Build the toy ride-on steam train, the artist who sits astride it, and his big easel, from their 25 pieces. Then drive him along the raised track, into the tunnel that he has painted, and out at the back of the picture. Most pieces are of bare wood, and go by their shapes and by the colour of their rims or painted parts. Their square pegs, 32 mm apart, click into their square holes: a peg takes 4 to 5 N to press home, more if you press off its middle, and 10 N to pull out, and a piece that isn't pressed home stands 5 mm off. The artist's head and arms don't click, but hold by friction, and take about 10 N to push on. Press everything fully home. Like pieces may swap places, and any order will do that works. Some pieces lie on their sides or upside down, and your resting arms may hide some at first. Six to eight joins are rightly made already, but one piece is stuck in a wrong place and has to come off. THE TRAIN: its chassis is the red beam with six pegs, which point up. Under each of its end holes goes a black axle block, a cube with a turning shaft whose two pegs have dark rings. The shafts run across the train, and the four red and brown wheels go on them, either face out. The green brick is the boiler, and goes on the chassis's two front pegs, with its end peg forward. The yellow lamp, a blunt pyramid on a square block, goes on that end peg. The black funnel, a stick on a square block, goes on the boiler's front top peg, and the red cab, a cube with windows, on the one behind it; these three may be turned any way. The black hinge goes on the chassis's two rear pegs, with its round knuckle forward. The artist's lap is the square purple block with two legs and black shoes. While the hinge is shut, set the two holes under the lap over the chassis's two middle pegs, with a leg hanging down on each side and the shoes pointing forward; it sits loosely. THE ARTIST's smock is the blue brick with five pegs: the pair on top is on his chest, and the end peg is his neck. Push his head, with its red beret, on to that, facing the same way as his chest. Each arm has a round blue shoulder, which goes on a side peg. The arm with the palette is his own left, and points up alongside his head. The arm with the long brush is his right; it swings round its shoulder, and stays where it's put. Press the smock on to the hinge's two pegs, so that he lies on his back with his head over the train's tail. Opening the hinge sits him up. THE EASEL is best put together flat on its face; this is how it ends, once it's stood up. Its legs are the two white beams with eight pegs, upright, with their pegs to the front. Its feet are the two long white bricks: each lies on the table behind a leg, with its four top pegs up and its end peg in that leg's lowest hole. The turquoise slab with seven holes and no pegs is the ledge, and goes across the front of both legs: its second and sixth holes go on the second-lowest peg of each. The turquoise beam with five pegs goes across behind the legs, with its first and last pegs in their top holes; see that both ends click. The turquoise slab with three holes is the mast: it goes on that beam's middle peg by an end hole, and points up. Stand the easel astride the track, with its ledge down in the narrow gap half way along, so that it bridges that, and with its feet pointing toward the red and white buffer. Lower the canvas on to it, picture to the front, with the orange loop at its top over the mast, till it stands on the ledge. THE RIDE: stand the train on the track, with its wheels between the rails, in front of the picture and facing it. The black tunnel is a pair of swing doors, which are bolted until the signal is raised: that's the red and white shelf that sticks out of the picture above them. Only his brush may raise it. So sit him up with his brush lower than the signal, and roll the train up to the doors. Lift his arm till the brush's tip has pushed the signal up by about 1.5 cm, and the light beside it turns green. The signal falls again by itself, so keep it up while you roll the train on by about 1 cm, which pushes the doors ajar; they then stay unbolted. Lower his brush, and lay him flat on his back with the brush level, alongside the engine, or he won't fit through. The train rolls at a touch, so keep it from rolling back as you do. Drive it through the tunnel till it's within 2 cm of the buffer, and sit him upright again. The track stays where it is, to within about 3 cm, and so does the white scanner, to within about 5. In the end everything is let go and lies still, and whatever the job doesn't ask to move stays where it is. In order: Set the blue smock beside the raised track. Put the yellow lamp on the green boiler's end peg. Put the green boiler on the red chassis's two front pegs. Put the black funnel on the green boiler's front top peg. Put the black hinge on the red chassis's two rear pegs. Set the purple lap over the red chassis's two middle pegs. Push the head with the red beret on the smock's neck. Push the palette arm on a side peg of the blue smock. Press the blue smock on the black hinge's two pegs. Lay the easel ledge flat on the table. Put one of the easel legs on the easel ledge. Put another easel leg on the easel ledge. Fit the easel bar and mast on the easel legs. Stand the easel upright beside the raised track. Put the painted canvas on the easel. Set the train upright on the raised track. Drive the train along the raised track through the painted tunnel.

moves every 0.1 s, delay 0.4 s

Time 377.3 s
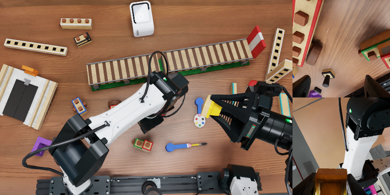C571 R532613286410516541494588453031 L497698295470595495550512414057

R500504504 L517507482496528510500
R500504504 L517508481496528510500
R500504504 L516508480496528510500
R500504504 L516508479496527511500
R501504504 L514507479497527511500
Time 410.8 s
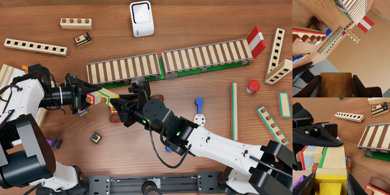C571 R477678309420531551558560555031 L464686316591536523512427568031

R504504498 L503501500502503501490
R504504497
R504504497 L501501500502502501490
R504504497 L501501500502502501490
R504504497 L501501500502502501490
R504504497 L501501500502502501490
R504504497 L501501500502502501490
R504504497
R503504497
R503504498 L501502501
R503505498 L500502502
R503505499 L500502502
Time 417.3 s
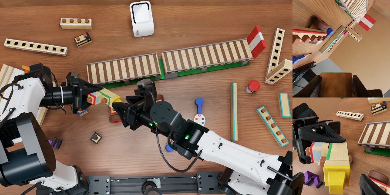C571 R483673305419531550557561554057 L465686316591536521514426566031

R488528479510485481500
R483530481510484481500
R478528483511484481500
R475523486511483483500
R473523487512483484500
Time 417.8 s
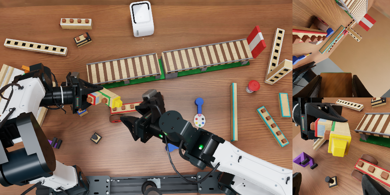C571 R487678295420542543560546566062 L465686316591536521514426566031

R473527486512483484500
R474531485511482483500
R475533485511482484500
R482522490509488489500
R484523489508488490500
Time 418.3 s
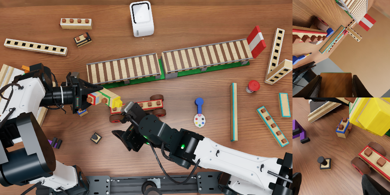C571 R478691289424556531551524582062 L465686316591536521514426566031

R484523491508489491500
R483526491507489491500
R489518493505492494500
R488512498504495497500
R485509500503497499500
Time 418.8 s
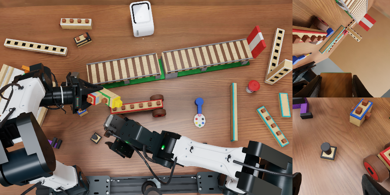C571 R471703284429566523538508592062 L465686316591536521514426566031

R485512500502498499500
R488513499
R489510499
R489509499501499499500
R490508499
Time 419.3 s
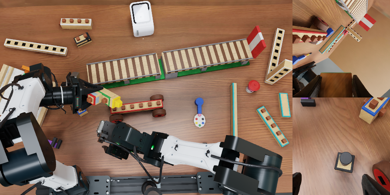C571 R467709283431569521531502595062 L465686316591536521514426566031

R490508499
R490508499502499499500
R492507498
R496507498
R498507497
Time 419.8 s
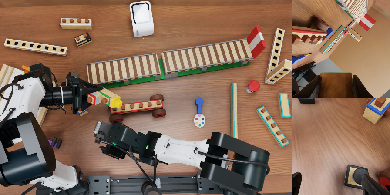C571 R464713284431569521530502595062 L465686316591536521514426566031

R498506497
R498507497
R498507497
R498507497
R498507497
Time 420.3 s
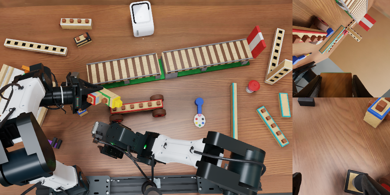C571 R463713284430569521529500596062 L465686316591536521514426566031

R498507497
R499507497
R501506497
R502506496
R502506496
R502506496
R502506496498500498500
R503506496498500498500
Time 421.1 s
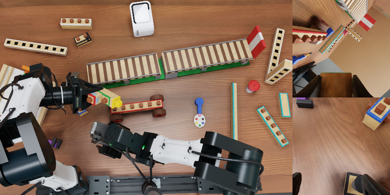C571 R462713284431568523530498595062 L465686316591536521514426566031

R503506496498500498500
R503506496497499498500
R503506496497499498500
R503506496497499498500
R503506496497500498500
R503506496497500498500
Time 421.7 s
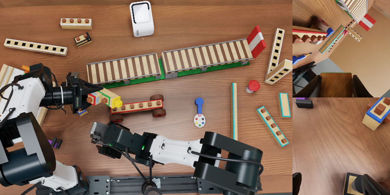C571 R462713284431568524530498595062 L465686316591536521514426566031

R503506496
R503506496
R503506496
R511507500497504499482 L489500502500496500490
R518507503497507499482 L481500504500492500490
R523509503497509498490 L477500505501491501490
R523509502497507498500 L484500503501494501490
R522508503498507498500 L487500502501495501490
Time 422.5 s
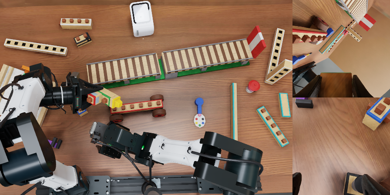C571 R462713285431568524531498595055 L465686316591536521514426566031

R525509505498508498500 L487500502501495500490
R526509506499509497500 L486500502501494500490
R526510506499509496500 L487500502501495500490
R526511507500509496500 L489500501501495500490
R527511509500509496500 L489499501501496500490
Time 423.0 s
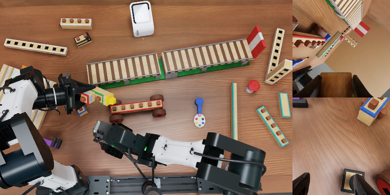C571 R464713285431568526536501593045 L458686317589536529508427567031

R528512510501510495500 L490499501501496500490
R527513511501509495500 L491500501501496500490
R525513511501509495500 L494499501
R523513511502508495500 L496500500
R523513511502508495500 L498499500
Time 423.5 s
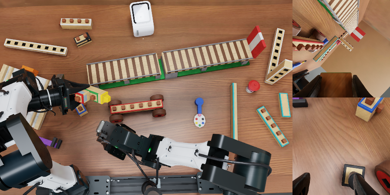C571 R467712284431567527539503592045 L454686318587536534504427568031

R523513511502507494500 L498499500
R522513510502507494500 L498499500
R522512510502507494500 L498499500
R521512510502507495500 L498499500
R521512510502507495500
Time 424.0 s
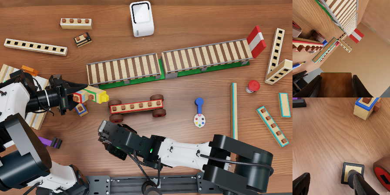C571 R467712284431567528540504592045 L453686318586536535503427568031

R521512510501507495500
R522513509501507494500
R522513509501507494500
R521512510502507495500
R521512510502507495500 L500498500
R521512509501506494500
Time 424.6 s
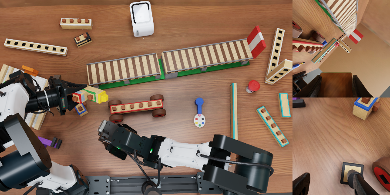C571 R467712285431567528541504591045 L452687318586536536502427568031

R522513509501506494500
R521512509501506495500
R516505507501505496500
R511497505501503497500
R506490503500502499500
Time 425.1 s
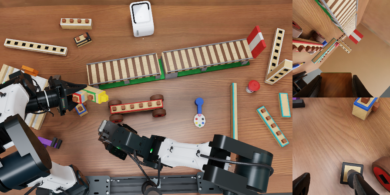C571 R467712285431567528541504591045 L452686318586536536502427568031

R499483502500500501500
R505483504502504501500
R511481508504507502500
R514478511505510503500
R518479511506511502500
R519483510506510502500
R513484510506508502500
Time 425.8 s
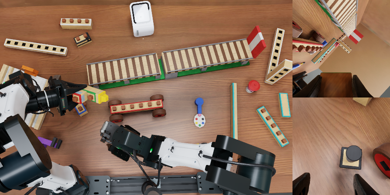C571 R471714283437573526542503591045 L452686318586536536502427568031

R508487509505506503500
R504490508505504504500
R503493507505503504500
R502494507505503504500
R502497507504503503500
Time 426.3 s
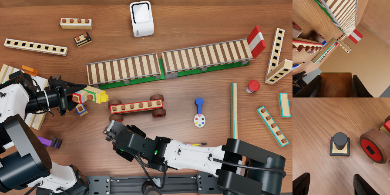C571 R476713285442574532549501587045 L452686318586536536502427568031

R503500506504503502500
R504500506504502502500
R504498506504502502500
R503495506504502502500
R503495506504502501500
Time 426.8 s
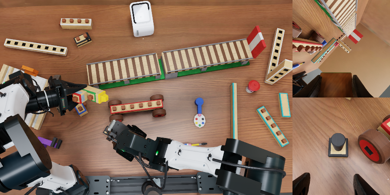C571 R476714285440573533550501587045 L452686318586536536502427568031

R503495506504502501500
R503494506504502501500
R503494506504502501500
R502494506504502502500
R502494506504502502500
R503494506504502501500
R503494506504502501500
R502494506504502502500
R502494506504502502500
R503494506504502501500
R503494506504502501500
R502494506504502502500
R502494507504502502500
R503494506504502501500
R503494506504502502500
R502494506504502502500
R503494506504502502500
R503494506504502502500
R502494506504502502500
R502494506504502502500
R502493507504502502500
R503492507504503502500
R503492508505503502500
R503490509505503502500
R504490510506504503500
R503491507505503502500
R502494505503502502500
R501494504503501502500
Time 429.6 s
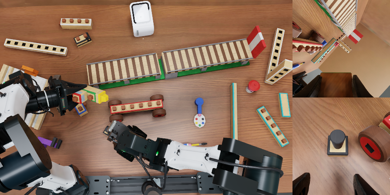C571 R476715285440573534550501586045 L452686318586536536502427568031

R501494505503501502500
R502494505503501502500
R502494505503501502500
R501493505503501502500
R502493505503501502500
R501493505503501502500
R501493505503501502500
R501493505503502502500
R501493505503501502500
R501493505503501502500
R501493505503501502500
R501493504503501502500
R501493505503501502500
R501493505503501502500
R501493505503501502500
R501493505503501502500
R501493505503501502500
R501494504502501502500
R502494504502501501500
R502494504
R501494504
R501494504
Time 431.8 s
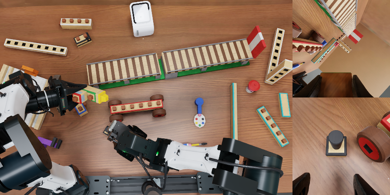C571 R476715285440572535551500586045 L452686318586536536502426568031

R501494504
R501494504
R492499508502500502500
R483504510502498502500
R479512512502498501500
R479516512
R480511511
R483504508
R484502507
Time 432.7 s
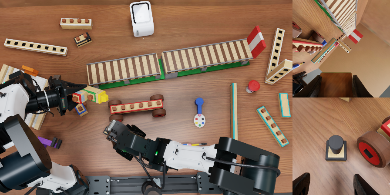C571 R474717287439571536550499587045 L452686318586536536502426568031

R484502507
R485504507
R486504507
R486504507
R485503507
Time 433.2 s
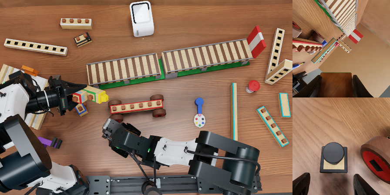C571 R470721289440571536550498587045 L452686318586536536502426568031

R486503507
R488501505
R490499504
R490498504
R490498504
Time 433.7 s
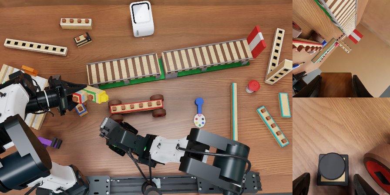C571 R468724291440571536550498587045 L452686318586536536502426568031

R491498504
R491498503
R491498503
R491498503
R491498503
R491498503
R493499503
R496500502
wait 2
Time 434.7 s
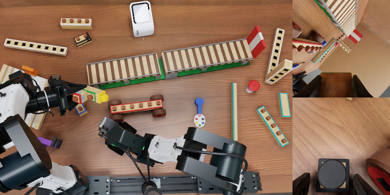C571 R466724291439571536550498587045 L452686318586536536502426568031

R499500501500500501460
R499499501500500501460
R500500500500500500471
R501501499500500500471
R501501499500500500471
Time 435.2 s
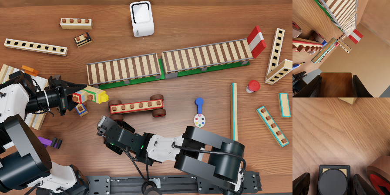C571 R465724292438570536549499587031 L452686318586536536502426568031

hold
R502502499
R502502499
R502501499
R502502499
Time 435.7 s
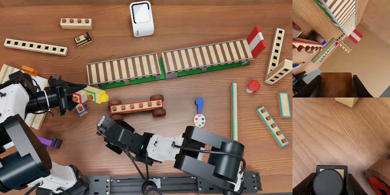C571 R465724292438570536549499587031 L452686318586536536502426568031

R502502499
R502502499
R502502499
R502502499
R502502499
R502502499
R502502499
R502502499
R502502499
R502502499
R502502499
R501501499
R501501500
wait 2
L506502497499504508490
L513505493498508515490
L515507491498510521490
L516510491496510524490
L511513492496508526490
L508514494496506528490
L504513497498503529490
L501512498499501529490
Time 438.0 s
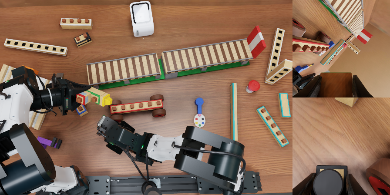C571 R465724292438570536549499587031 L457686316582548530520427565031

L498510501500499529490
L496509502501497528490
L494506506504494528490
L493502508507492527490
L492497509509490526490
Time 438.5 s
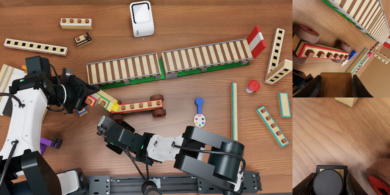C571 R465724292438570536549499587031 L461687316564572526548435559031

L491494511510488524490
L491490513512486522490
L491487513513485521490
L491482512515483518490
L490478512517482516490
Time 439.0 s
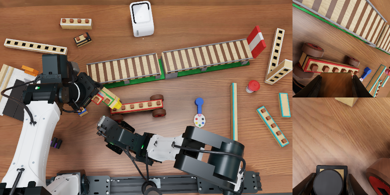C571 R465724292438570536549499587031 L463683319540582540565443551031

L489474511519480512490
L489472510519479510490
L489471507519479507490
L490469505520479505490
L489468501520478502490
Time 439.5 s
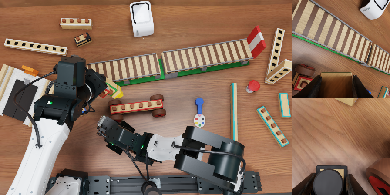C571 R465724292438570536549499587031 L465673324520574564568443545031

L489467499520478499490
R500485500 L487468496520478496490
R500470500 L486469494520478494490
R491456507504495507490 L485471491519478492490
R478447516509490516490 L484472489518479491490
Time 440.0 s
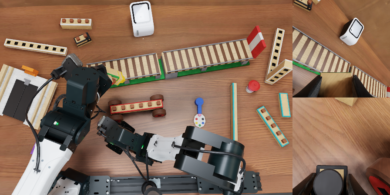C571 R465724292438570536549499587031 L467659324507553585562431538031

R472442522513487521490 L482475486517479489490
R475443520515485520490 L481476484517480487490
R479443517516484518490 L480479483516480485490
R483442514518483517490 L479482482515481484490
R486441513519484517490 L482491488509484489490
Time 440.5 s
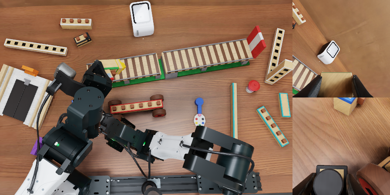C571 R464716295432565535545498589031 L467645320497527596546415526031

R489441512521485517490 L486499494504488495490
R493442510522486516490 L490503498500491499490
R497445508522486514490 L494504500499493500490
R501446506523487513490 L496504500499494500490
R503447505524488513490 L497503500499495501490
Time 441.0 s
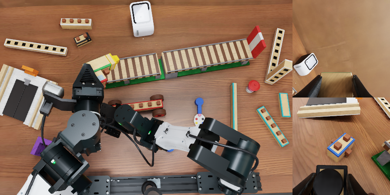C571 R458700304415541533531488594031 L463637314487511599527405514031

R505448503525489512490 L497503500499495501490
R508450501525490511490 L497503500499496501490
R510451499525490511490 L497503500499496501490
R512452499526491511490 L497503500499496501490
R513454497526492510490 L497503501499496501490
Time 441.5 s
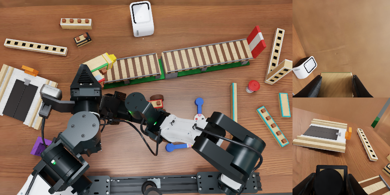C571 R458684309406517529522466591031 L462637314485510598525404514031

R514456496526493509490 L497503501499496501490
R515457494527493509490 L497504501499496501490
R517457493527494509490 L497503500499496501490
R518460492527495508490 L497504501499496501490
R519461491527496508490 L498504501499496501490
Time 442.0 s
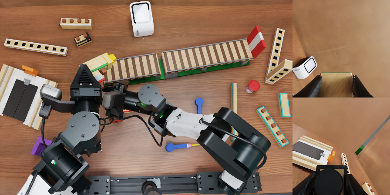C571 R461671312403497523521443579031 L462637314485510598525404514031

R519462490528496507490 L498504501499496501490
R520464490528497507490 L497504501499496501490
R520466489528497507490 L497504500499496501490
R520469488527498506490 L497504501499496501490
R515476489520498504490 L498504501499496501490
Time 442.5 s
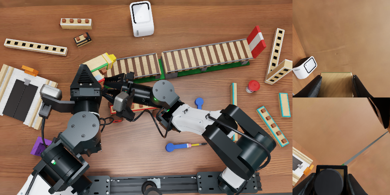C571 R467659313403480514524422558031 L462637314485510598525404514031

R515477488519499504490 L498504501499496501490
R514477488518499505490 L497504501499496501490
R515477489518499505490 L497504501499496501490
R512481491514500504490 L497504501499496501490
R511481491512500504490 L497504501499496501490
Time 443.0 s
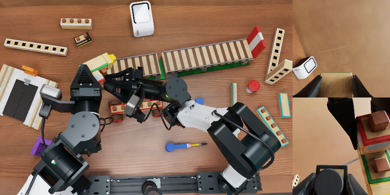C571 R473653311404472505528410535031 L462637314485510598525404514031

R510480491512500504490 L497504501499496501490
R510479492512500504490 L497503500499496501490
R510478492513501504490 L498502500500497501490
R509478492512501504490
R508478493510500504490
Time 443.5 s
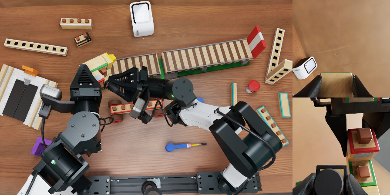C571 R475650310405468499531407520031 L461637314484510598525404514031

R507480494507500504490
R506482494505500504490
R505482495505501504490
R505482495504501504490
R505482496504501504490
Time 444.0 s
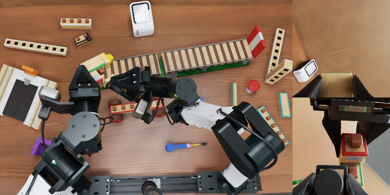C571 R477648309405468496531406512031 L461637314481510598525404514031

R505482495504501504490
R505482495504501504490
R505482496504501504490
R505482496504500504490
R505482495504500504490
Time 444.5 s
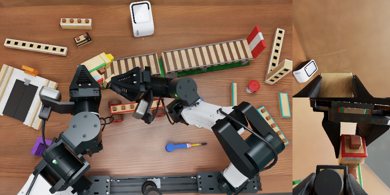C571 R477648309405468496532406511031 L461637314481510598525404514031

R505483496503500504490
R505483496503501504490
R505483496503501503490
R504484497503501503490
R505484497503501503490
R504484496503501503490
R504484496503501503490
R505484497503501503490
R505484496502501503490
R504484496502500503490
R505484497502501503490
R504484497502501503490
R504484497502500503490
